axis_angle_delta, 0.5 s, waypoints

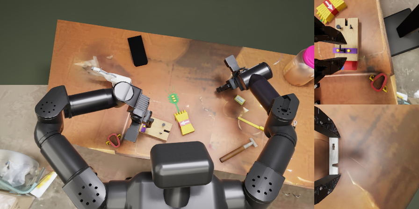R 566 -334 5, 23 12 -97, 47 -88 0, 91. L 326 110 121, 0 -1 -100, 34 94 -1, 34. Camera 13 58 1315, 32 -1 -95, -1 -100 1

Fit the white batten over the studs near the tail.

right position: -0.2 0.1 0.1; rotation: -0.68 0.69 -0.24 0.4; gripper: 5.0
left rotation: -0.49 -0.83 -0.27 0.1; gripper: 3.6
